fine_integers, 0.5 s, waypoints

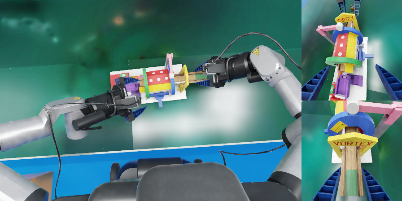R 417 -192 125, 3 66 -75, 100 3 7, 45. L 345 55 187, 32 -71 -63, -95 -19 -26, 102. Camera 184 21 1071, 15 -1 -99, -6 -100 0
41655,-19214,12502,-17660,-18732,-7379,4494,34496,5531,18673,18796,-17465,11284,10183

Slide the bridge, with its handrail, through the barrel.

41685,-17582,12598,-17602,-18535,-6923,0,34486,5524,18667,18800,-17453,11260,10220
